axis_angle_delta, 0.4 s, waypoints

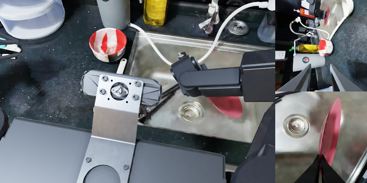R 434 -177 -23, 25 -47 -85, 37 -76 53, 3. L 310 356 196, 40 -85 -35, -35 21 -91, 35. Camera -49 -48 660, 53 11 -84, 20 -98 0

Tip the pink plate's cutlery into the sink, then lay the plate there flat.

right position: 0.1 -1.8 -6.3; rotation: -0.36 -0.05 -0.93 14.5; gripper: 0.0
left position: 0.0 0.0 0.0; gripper: 3.6
